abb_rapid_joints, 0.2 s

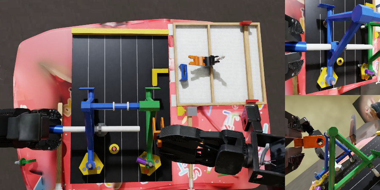R joints 9 -35 8 -89 -162 63 -40, 294 -87 213, 19 96 -20, -61 -5 -79, 18. L joints 0 38 -21 -113 -25 27 -76, 325 156 85, -1 -49 -87, -100 1 0, 21. Camera 301 7 858, 14 -8 -99, -1 -100 8
T_ROB_R: MoveAbsJ [9.3,-34.9,8.3,-88.6,-161.8,63.4,-40.1], vmax, fine, tool0;
T_ROB_R: g_MoveTo 18.1;
T_ROB_L: MoveAbsJ [0.4,38.0,-21.4,-112.7,-25.2,26.8,-75.8], vmax, fine, tool0;
T_ROB_L: g_MoveTo 21.3;

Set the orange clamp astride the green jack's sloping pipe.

T_ROB_R: MoveAbsJ [9.5,-33.7,8.6,-87.4,-161.2,63.9,-39.4], vmax, fine, tool0;
T_ROB_R: g_MoveTo 2.0;
T_ROB_L: g_MoveTo 3.7;
